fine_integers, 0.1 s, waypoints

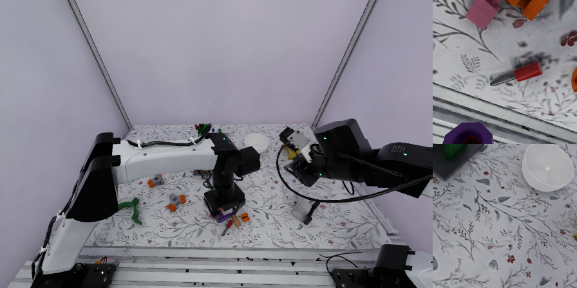R 264 -220 206, 66 29 -70, 59 -77 24, 41. L 154 -12 99, -22 -6 -97, 44 -90 -5, 59. Camera -74 2 598, 74 3 -67, 2 -100 -2
26433,-21963,20637,-26660,-10623,-12134,4085,15352,-1219,9897,30320,7169,-3592,5933

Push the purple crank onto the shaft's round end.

27270,-18267,21510,-24815,-13215,-15994,4183,20343,3290,13557,27744,10758,-1979,1805
